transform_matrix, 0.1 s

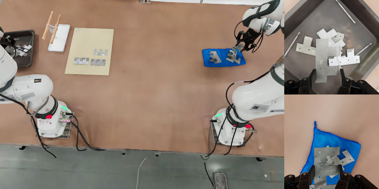R 485 -647 86, -5 9 -99, -86 -51 0, 51. L 383 868 89, 21 3 -98, 81 -57 15, 51. Camera -285 1 1067, 37 0 -93, 4 -100 2
right matrix: 0.503 -0.863 -0.053 0.485 -0.858 -0.506 0.088 -0.647 -0.103 0.001 -0.995 0.086; gripper: 0.051
left matrix: 0.552 0.808 0.205 0.383 0.822 -0.569 0.026 0.868 0.138 0.155 -0.978 0.089; gripper: 0.051

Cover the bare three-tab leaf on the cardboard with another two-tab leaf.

right matrix: 0.495 -0.867 -0.054 0.482 -0.864 -0.498 0.080 -0.647 -0.097 0.007 -0.995 0.091; gripper: 0.032
left matrix: 0.554 0.807 0.206 0.383 0.821 -0.570 0.024 0.868 0.137 0.155 -0.978 0.090; gripper: 0.032
